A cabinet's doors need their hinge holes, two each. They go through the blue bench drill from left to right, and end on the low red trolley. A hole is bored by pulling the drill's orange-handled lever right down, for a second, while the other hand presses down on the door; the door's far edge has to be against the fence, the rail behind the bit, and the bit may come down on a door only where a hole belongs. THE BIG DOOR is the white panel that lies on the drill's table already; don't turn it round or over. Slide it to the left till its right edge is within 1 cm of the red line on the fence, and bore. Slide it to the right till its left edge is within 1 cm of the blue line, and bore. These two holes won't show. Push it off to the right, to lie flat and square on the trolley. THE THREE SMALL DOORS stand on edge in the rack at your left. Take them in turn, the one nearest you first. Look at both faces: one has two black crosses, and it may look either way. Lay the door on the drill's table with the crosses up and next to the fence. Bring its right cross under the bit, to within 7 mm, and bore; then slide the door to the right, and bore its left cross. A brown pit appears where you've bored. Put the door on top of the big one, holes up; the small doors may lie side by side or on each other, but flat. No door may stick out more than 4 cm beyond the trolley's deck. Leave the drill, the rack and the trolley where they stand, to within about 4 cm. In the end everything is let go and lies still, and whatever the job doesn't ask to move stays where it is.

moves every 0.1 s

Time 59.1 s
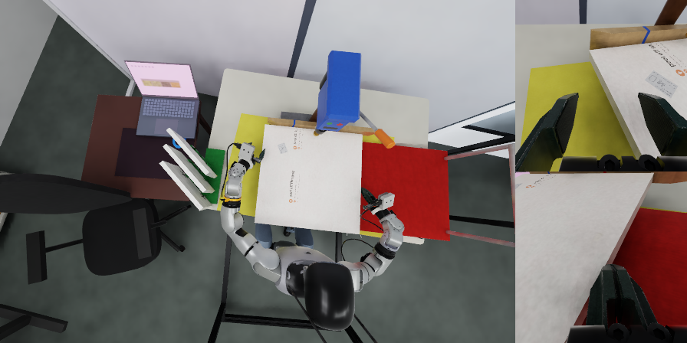C582 R616691258464543583593510535000e618683181 L504682301548545575587485454061e479667224

R486500500499499502500 L536499502497503501500
R480500501500497503500 L535498502497503501500
R475500501500495504500 L534498502497502501500
R467499503500493505500 L535499502497502500500
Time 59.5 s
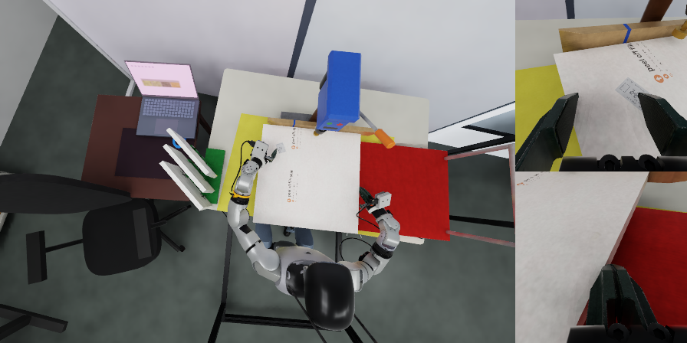C582 R614691259468544584594509532000e618684181 L515683302550549572586484451061e483667228

R463498504500492505500 L536499502497502500500
R461498504500493504500 L535499502497502501500
R461499504500493504500 L533499502497502501500
R461499504500493504500 L532499502497502501500
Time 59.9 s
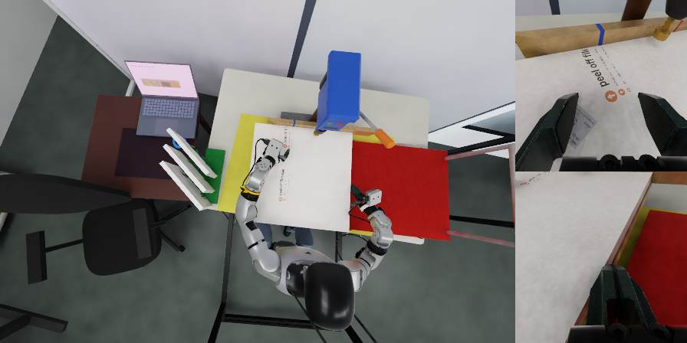C582 R603691262464544582593509535000e615687185 L530683302552552567584483448061e491667233

R461499504500493504500 L532499503497502501500
R461499504500493504500 L523499503
R460499504500492504500 L515499502
R460499504500492504500 L505498502
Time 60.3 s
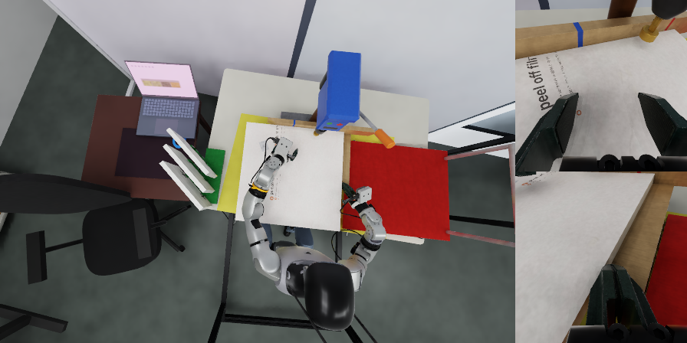C582 R594691264462544581592509538000e612689190 L538684303553555565583481448061e497666235

R460499503499492504500 L504496502
R464499502499492504500 L502495502
R467500501499493503500 L502495502
R476500499500494503500 L502495501
